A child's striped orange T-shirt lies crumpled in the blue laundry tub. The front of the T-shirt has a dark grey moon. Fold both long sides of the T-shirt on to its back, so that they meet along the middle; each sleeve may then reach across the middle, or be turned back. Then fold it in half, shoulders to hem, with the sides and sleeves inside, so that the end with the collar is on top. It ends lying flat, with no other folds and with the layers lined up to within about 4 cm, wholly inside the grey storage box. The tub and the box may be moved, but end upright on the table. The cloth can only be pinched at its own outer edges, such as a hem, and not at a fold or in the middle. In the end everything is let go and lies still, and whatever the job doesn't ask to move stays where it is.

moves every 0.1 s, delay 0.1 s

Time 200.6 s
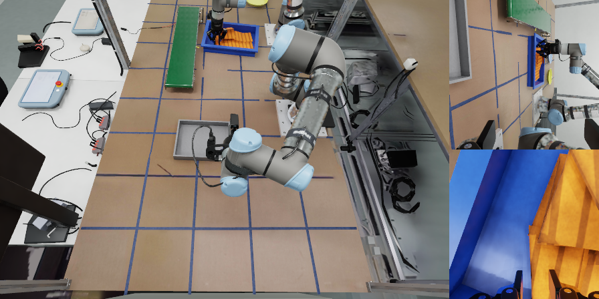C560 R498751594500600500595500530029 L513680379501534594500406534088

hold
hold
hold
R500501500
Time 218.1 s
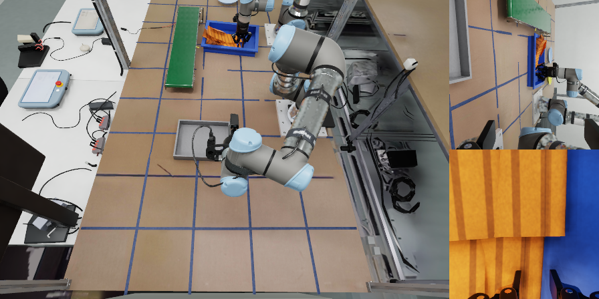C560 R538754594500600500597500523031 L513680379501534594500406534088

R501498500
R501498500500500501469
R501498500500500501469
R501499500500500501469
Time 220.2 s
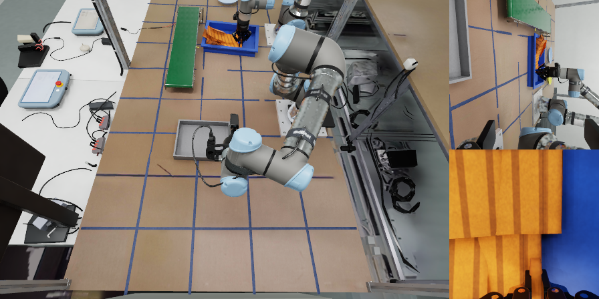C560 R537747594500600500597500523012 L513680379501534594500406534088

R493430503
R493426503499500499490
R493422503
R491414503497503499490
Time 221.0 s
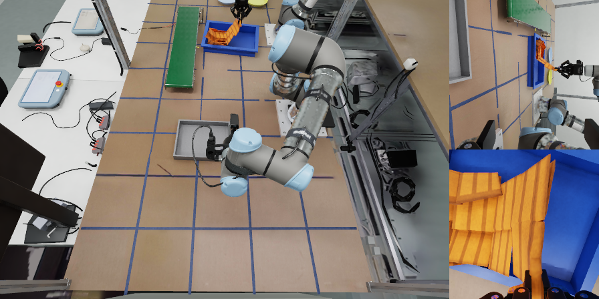C560 R533709595501600497598500521012 L513680379501534594500406534088

R491414502491510499490
R491407502490512499490
R493427502492509500490
R493425502491510500490
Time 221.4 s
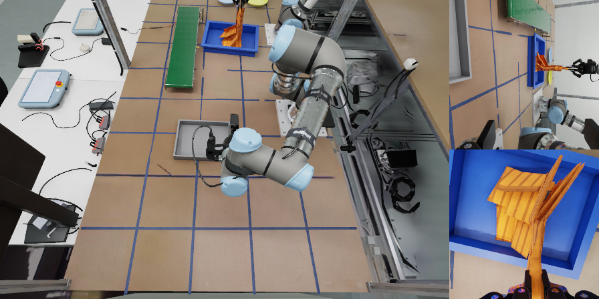C560 R530689595501599490599500513012 L513680379501534594500406534088

R493423502491511500490
R492417502490514500490
R492412502489516500490
R493413502489520501490
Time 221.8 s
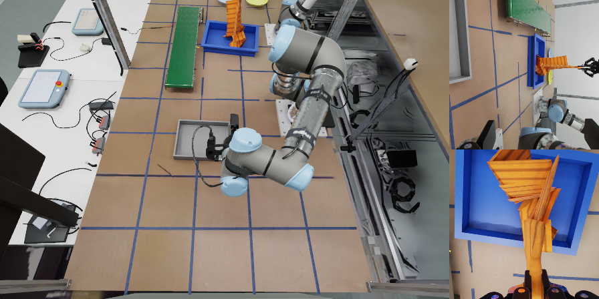C560 R529670596500598482600501503012 L513680379501534594500406534088

R494415501488523501490
R495419501488527502490
R496421500488529503490
R496423500489531503490
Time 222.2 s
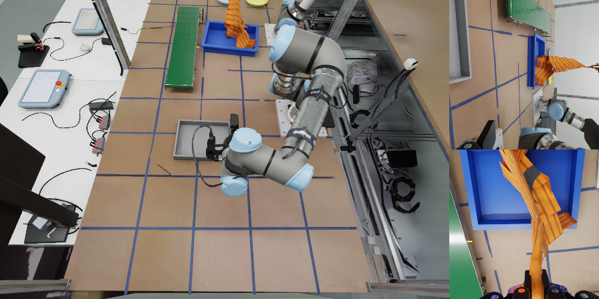C560 R527650596495596473599501483012 L513680379501534594500406534088

R497424500489532504490
R497428500490532504490
R497432500490533504490
R498444501492533503490
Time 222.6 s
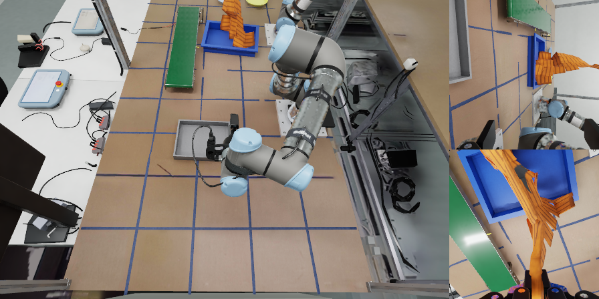C560 R526632596484593468590501457012 L513680379501534594500406534088

R498454501493533503490
R499468501495534502490
R499479501497534502490
R499488501498534501490
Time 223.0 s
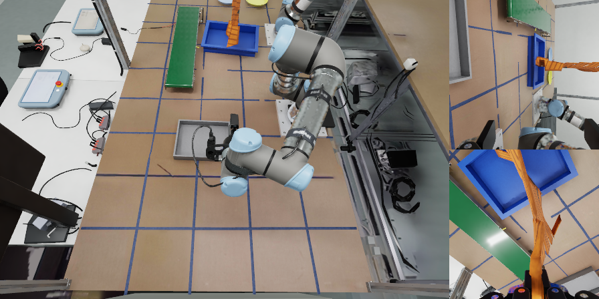C560 R526622596473591469575500434012 L513680379501534594500406534088

R499493501499534501490
R499497501499534501490
R499499501500535501490
R499499501500535501490
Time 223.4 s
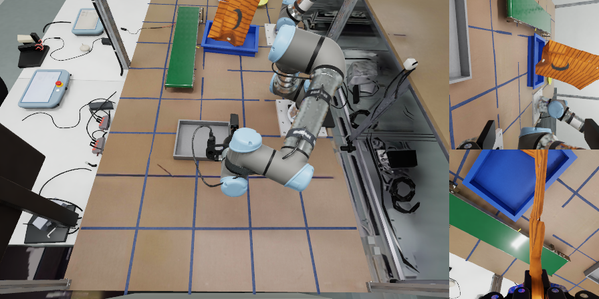C560 R525620597465591478553500415012 L513680379501534594500406534088

R499500501500535501490
R499500501500535500490
R500500501500535500490
R500500501500534500490
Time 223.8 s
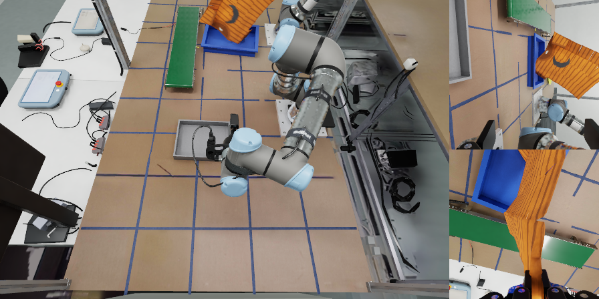C560 R525620597460591489526500404012 L513680379501534594500406534088

R499500501500534500490
R499500501500534501490
R499499501500534501490
R499499501500535501490
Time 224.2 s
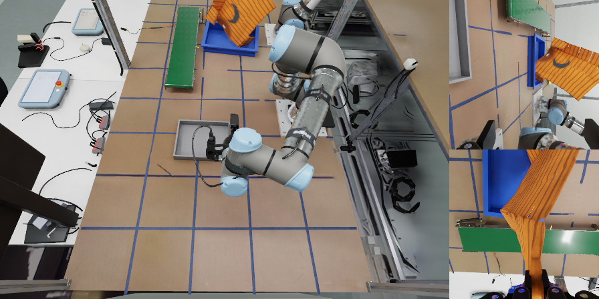C560 R526620597458591501498500400012 L513680379501534594500406534088

R499499501500535501490
R499500501500535501490
R500500501500535500490
R500500501500534500490
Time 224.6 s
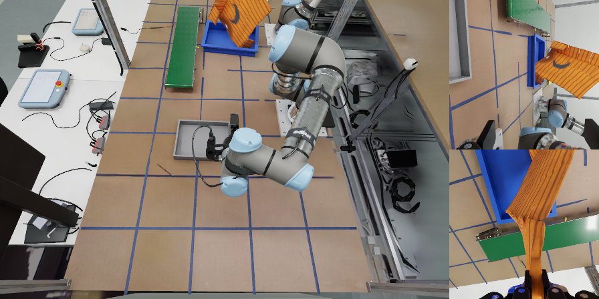C560 R525620597460591513469500405012 L513680379501534594500406534088

R500500501500534500490
R500500501500526500490
R500500500500518501490
R500500500500510501490
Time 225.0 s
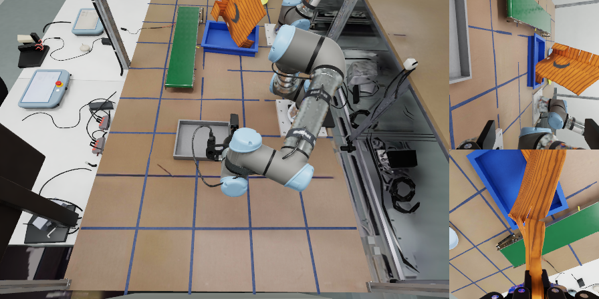C560 R525620598465591523446500416012 L513680379501534594500406534088

R500500500500505500490
hold
hold
hold
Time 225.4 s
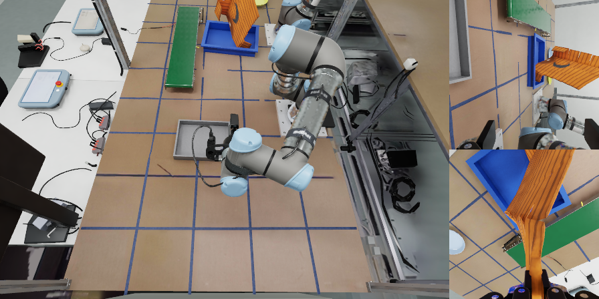C560 R525620598466591524442500418012 L513680379501534594500406534088

hold
hold
hold
hold
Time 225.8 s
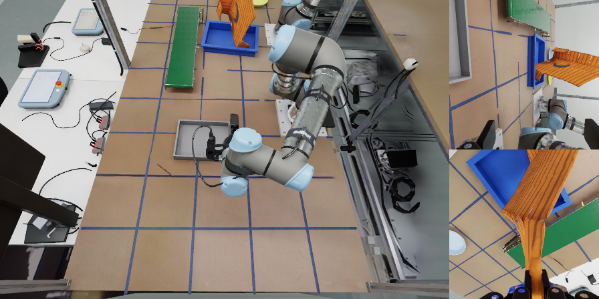C560 R525620598466591524442500419012 L513680379501534594500406534088

hold
hold
hold
hold
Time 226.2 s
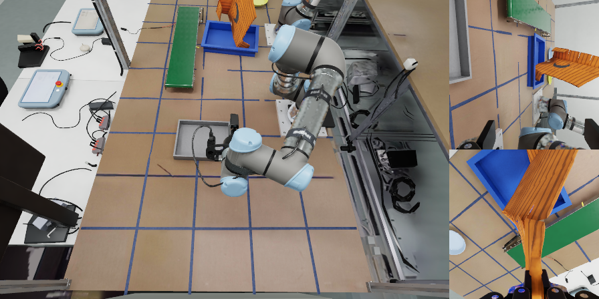C560 R525620598466591524442500418012 L513680379501534594500406534088

hold
hold
hold
hold
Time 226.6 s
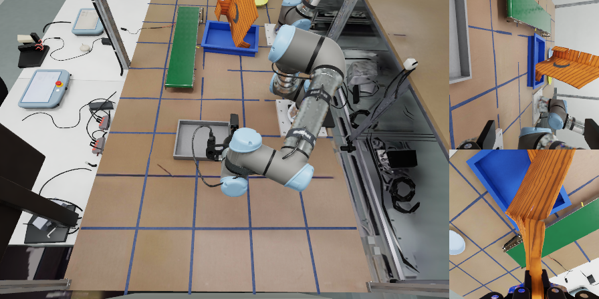C560 R525620598466591524442500418012 L513680379501534594500406534088

hold
hold
hold
hold
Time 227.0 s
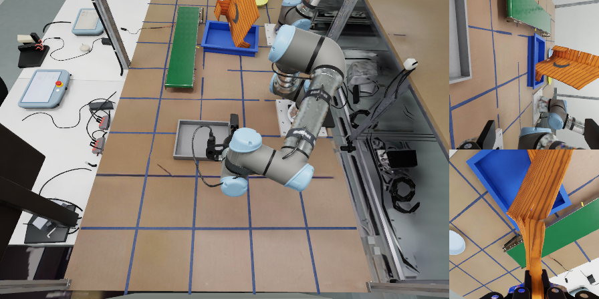C560 R525620598466591524442500418012 L513680379501534594500406534088

hold
hold
hold
hold
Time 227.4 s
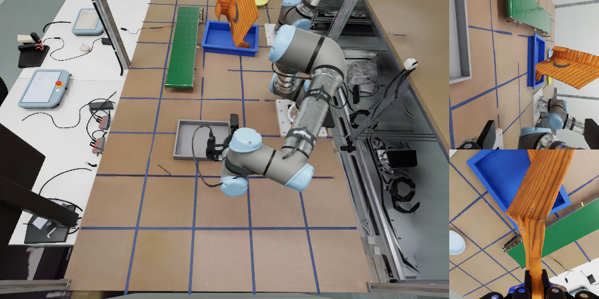C560 R525620598466591524442500418012 L513680379501534594500406534088

hold
hold
hold
hold
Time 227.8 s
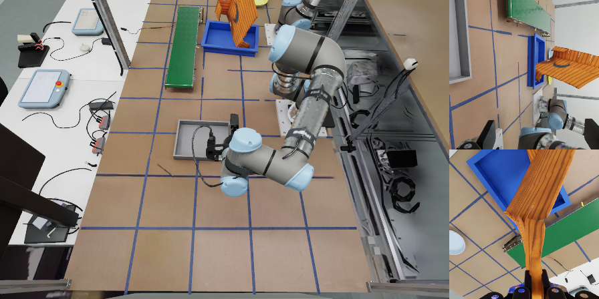C560 R525620598466591524442500418012 L513680379501534594500406534088

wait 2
R500500494
R500501488500501500490
R500501482
R500502478501502500490
R500502476
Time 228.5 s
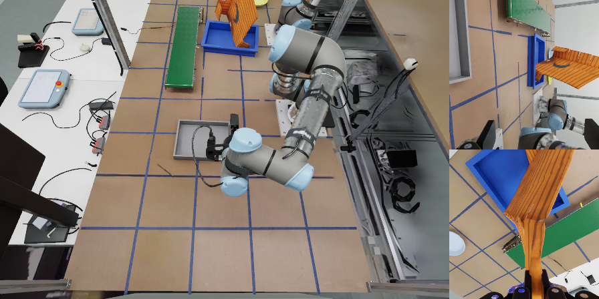C560 R526620595466591524441500419012 L513680379501534594500406534088

R500502476501502500490
R500502475500502500490
R500502475500502500490
R500501480
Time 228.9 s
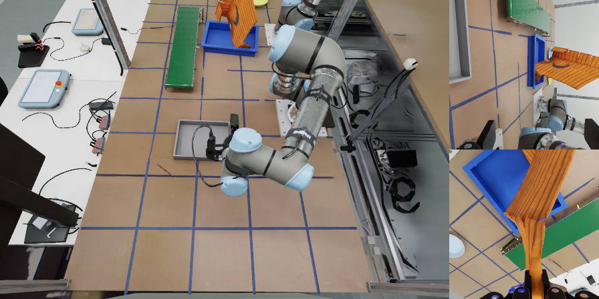C560 R526621589466591525440500420012 L513680379501534594500406534088

R500502480500502500490
R500502480
R500503478500502500490
R500503476
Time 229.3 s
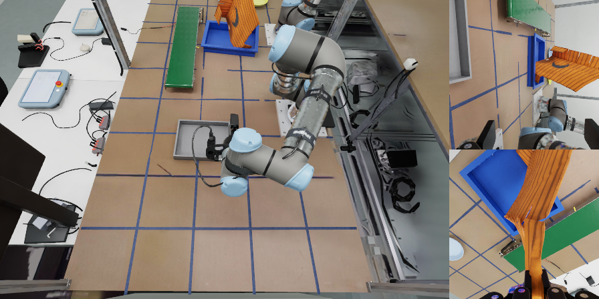C560 R526621584467591526439500421012 L513680379501534594500406534088

R500503475500502500490
R500503475
R500503475500502500490
R500503475500502500490
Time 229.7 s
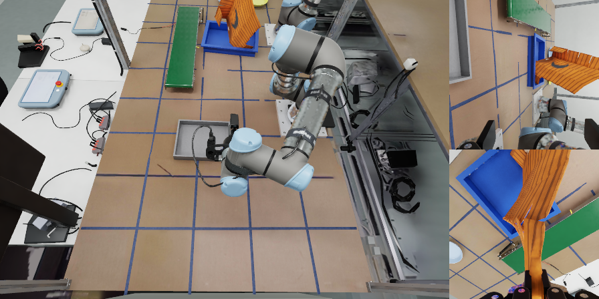C560 R526622579467591526438500422012 L513680379501534594500406534088

R499504475
R499506475500502500490
R499507475
R499508476
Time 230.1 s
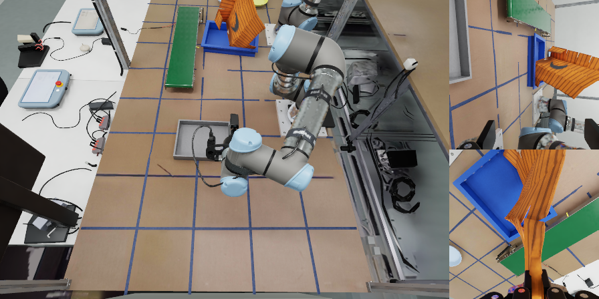C560 R526623573468591527436500423012 L513680379501534594500406534088

R499508476
R498508476500501500490
R498509476
R498508478
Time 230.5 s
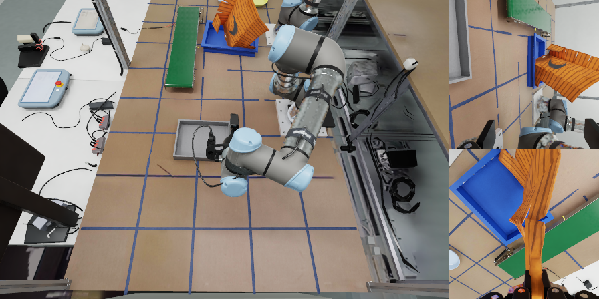C560 R526625567468591527436500423012 L513680379501534594500406534088

R498510479
R498511479
R497513479
R497514479
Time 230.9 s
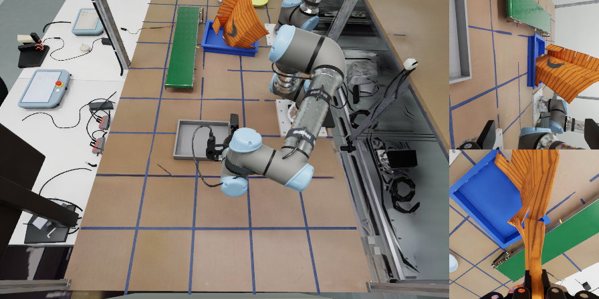C560 R525627563468591527435500424012 L513680379501534594500406534088

R497515479
R497516479
R496516480
R496515480
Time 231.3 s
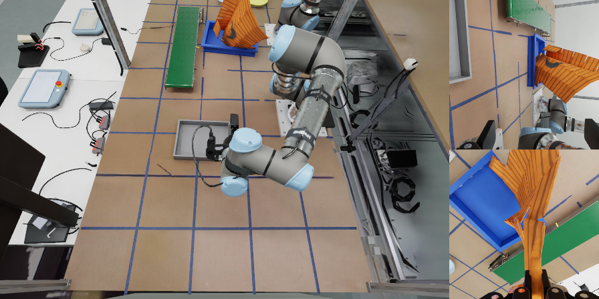C560 R525631557468591527435500424012 L513680379501534594500406534088

R496516481
R496516481500499500490
R496517481
R496518481
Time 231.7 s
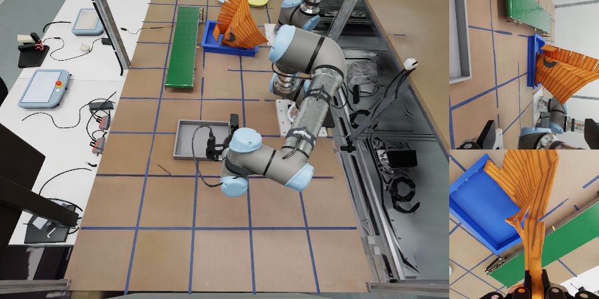C560 R524634553468591527436500424012 L513680379501534594500406534088

R496518481500498500490
R496518481
R496518481
R496518481
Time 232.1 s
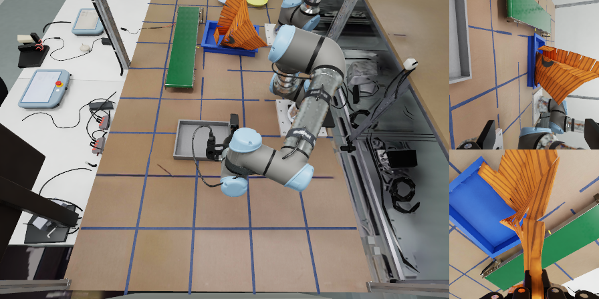C560 R523638549468591527436500423012 L513680379501534594500406534088

R497515485
R497515486500499499490
R496515486
R496517484
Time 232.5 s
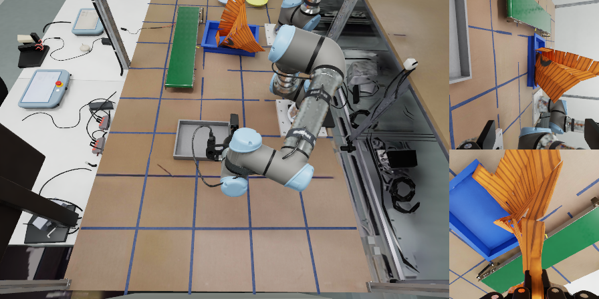C560 R522642545468591527437500422012 L513680379501534594500406534088

R496518483499498499490
R496519482
R496519482
R495519482500498499490
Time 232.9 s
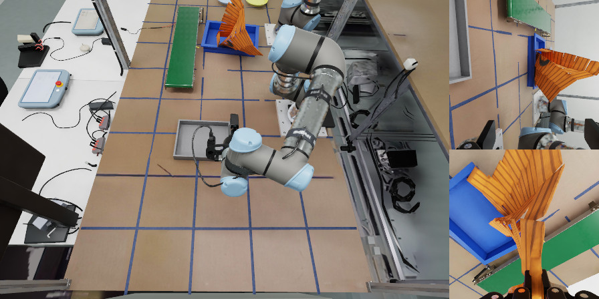C560 R521646541468591526438500422012 L513680379501534594500406534088

R495519482
R496515485
R497516485499498499490
R497516485
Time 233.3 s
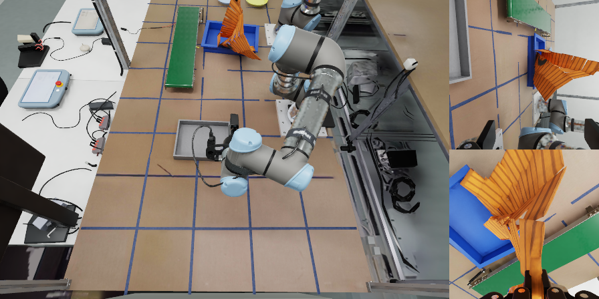C560 R520649538468591525439501421012 L513680379501534594500406534088

R496517484
R496518483499498499490
R496519483
R496519482499498498490
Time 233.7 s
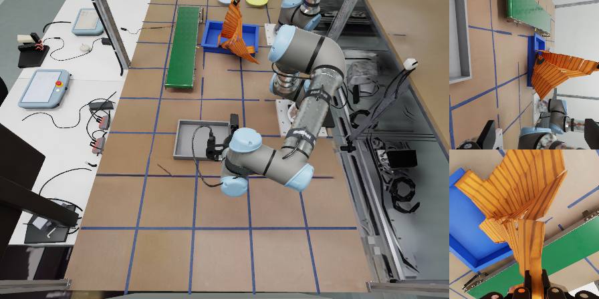C560 R519653534468592524440500420012 L513680379501534594500406534088

R495520482
R495520482
R496516486
R497516486500498499490
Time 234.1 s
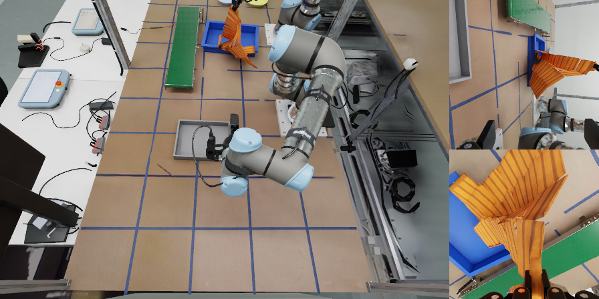C560 R518658530469592523441500419012 L513680379501534594500406534088

R497516486
R496517484499498499490
R496518483499497499490
R496519483499497498490
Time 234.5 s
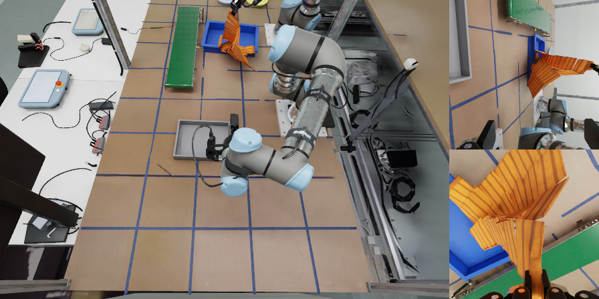C560 R517661527469592522442500419012 L513680379501534594500406534088

R496520482499497498490
R496520482
R495520482
R496516486
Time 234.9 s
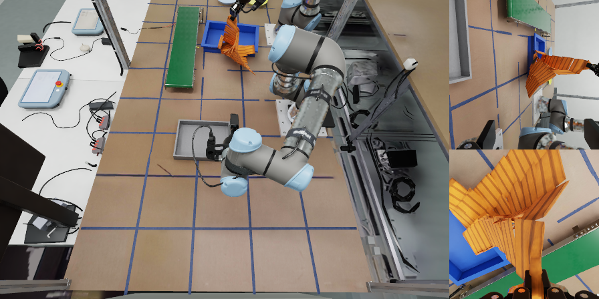C560 R516665523470593521443501418012 L513680379501534594500406534088

R496516486500498499490
R496516486
R496517484499497499490
R496518483499497499490
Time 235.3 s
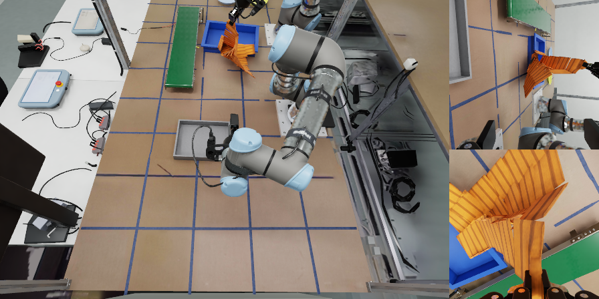C560 R515669520470593521444501417012 L513680379501534594500406534088

R496519483499497498490
R496520483499497498490
R496520483499497498490
R496520482499497498490
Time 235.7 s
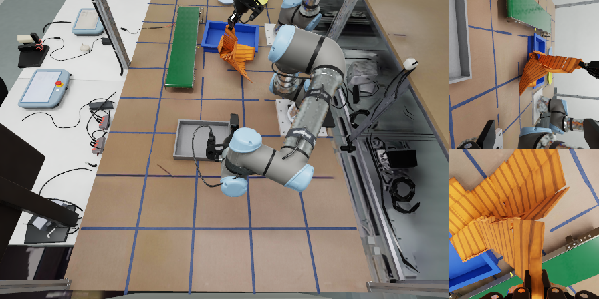C560 R514673516471594519446501416012 L513680379501534594500406534088

R496516486
R496516486500497499490
R496516485500497499490
R496517484499496499490
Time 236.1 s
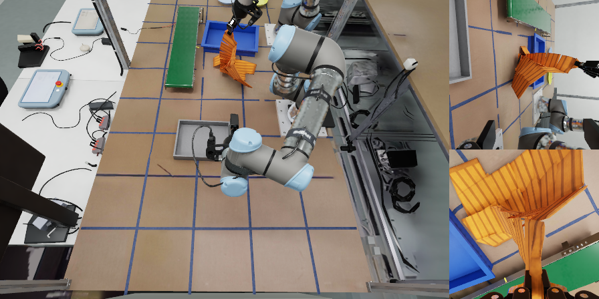C560 R513677513472594518448501414012 L513680379501534594500406534088

R496518483499496499490
R495518482499496499490
R496519483499496498490
R496520483500496498490
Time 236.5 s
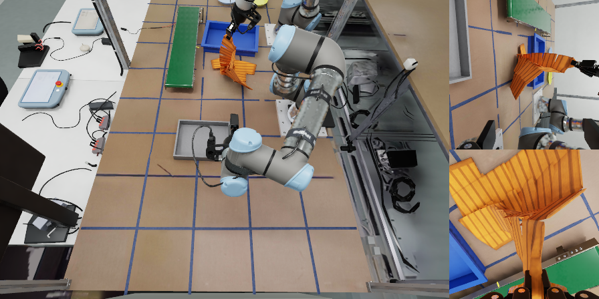C560 R512681509472595517451501413012 L513680379501534594500406534088

R495520482499496498490
R496515486499497499490
R496515485499497499490
R496515485499497499490
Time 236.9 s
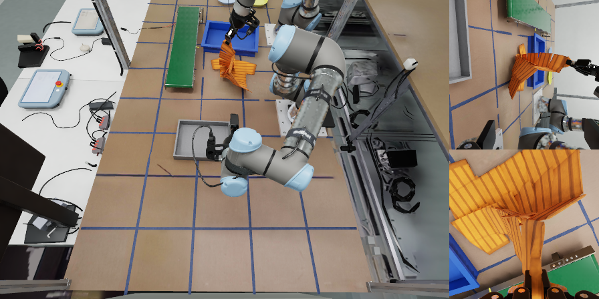C560 R511685506473595516453501412012 L513680379501534594500406534088

R496517484500497499490
R496518483500496498490
R495519483500496498490
R495519482499496498490
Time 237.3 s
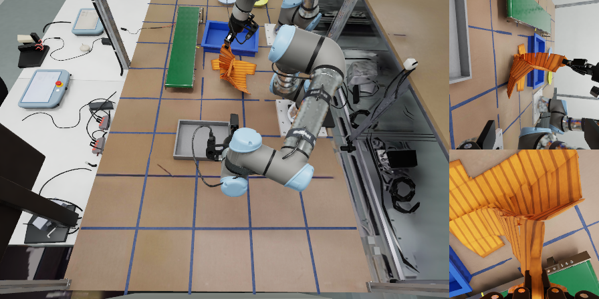C560 R510689502474595515456501410012 L513680379501534594500406534088

R495519482499496498490
R495519482499496498490
R497515486499497499490
R497515486499497499490
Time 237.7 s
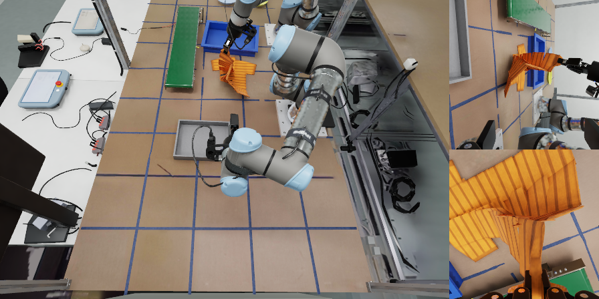C560 R509693498475596513459502409012 L513680379501534594500406534088

R497516486499497499490
R496517484499496499490
R495518483499496499490
R495519482499496498490
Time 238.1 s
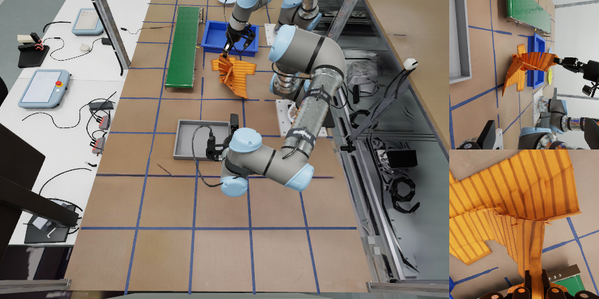C560 R508697495475596512461501408012 L513680379501534594500406534088

R495519482499496498490
R495519482499496498490
R496519482500496498490
R497515486500497499490
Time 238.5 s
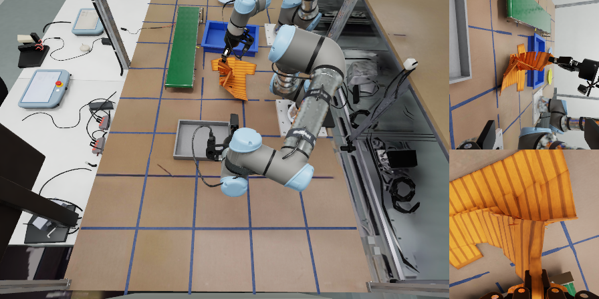C560 R506701491476597510464501407012 L513680379501534594500406534088

R497516486500497499490
R497516486499497499490
R496517484499497498490
R496518483499496498490
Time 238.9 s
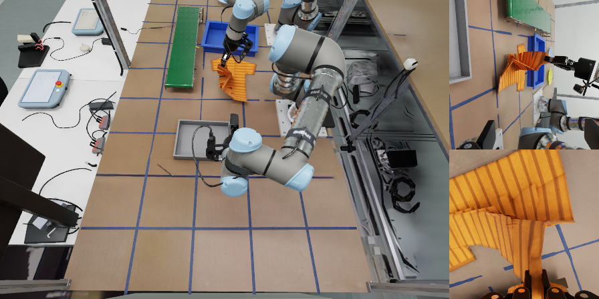C560 R506705488477597510466501406012 L513680379501534594500406534088

R496519483499496498490
R496519482499496498490
R496520482499496498490
R496520482499496498490
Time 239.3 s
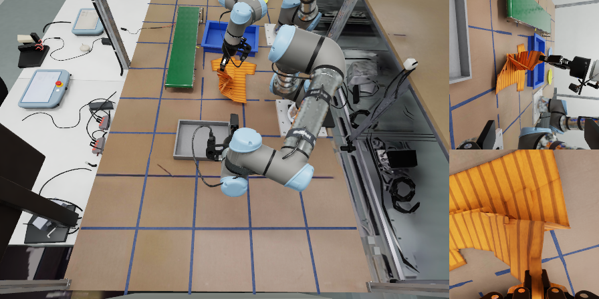C560 R505709484478597508469501405012 L513680379501534594500406534088

R497516486500497498490
R497516486500497498490
R498516486500497498490
R498518485499497498490
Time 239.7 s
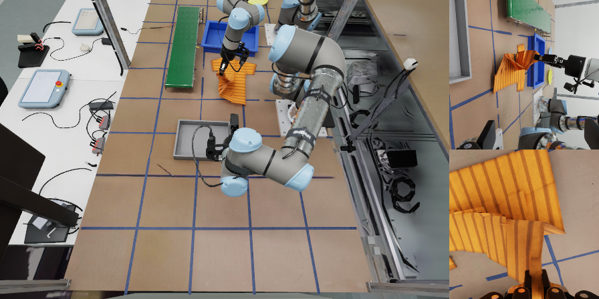C560 R504713481480598507471501404012 L513680379501534594500406534088

R498519484499497497490
R497520483499497497490
R497520483499497497490
R497520482499497497490
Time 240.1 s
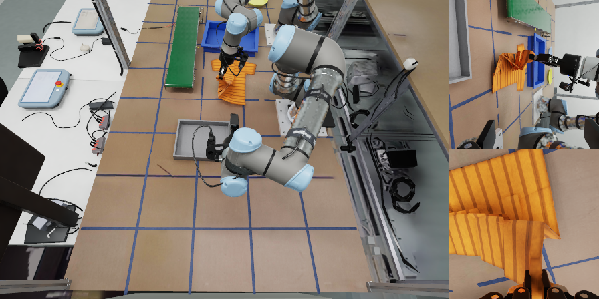C560 R503717478482598506474501404012 L513680379501534594500406534088

R497520483499497497490
R498516486499498498490
R498516486500498498490
R498516486500498498490
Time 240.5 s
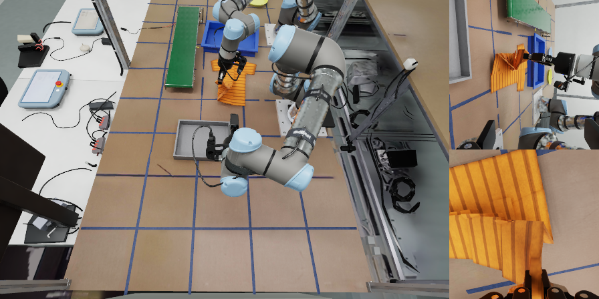C560 R502721474484599505476501403012 L513680379501534594500406534088

R498518485500497497490
R499519484500497497490
R499520483499497497490
R499521483499497497490
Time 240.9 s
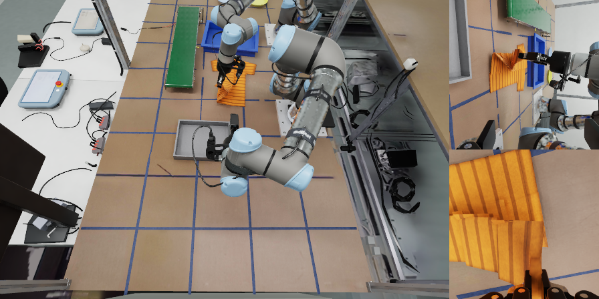C560 R502725471485599505478502403012 L513680379501534594500406534088

R499521483499497497490
R498521483499497497490
R499516486499498497490
R499516486500498497490
